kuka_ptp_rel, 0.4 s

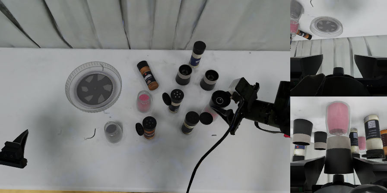R joints -13 119 59 0 -53 -53, 432 -209 115, 47 71 -52, -83 56 1, 54. L joints 28 53 31 -19 29 23, 283 307 244, 81 -12 -58, 15 99 0, 68. Camera 149 1 719, 44 2 -90, 3 -100 -1

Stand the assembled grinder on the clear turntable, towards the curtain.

R: PTP_REL {A1 -0.04, A2 0.06, A3 0.21, A4 -0.06, A5 -0.13, A6 0.26}
R: GRIP(66.2)
L: GRIP(69.6)
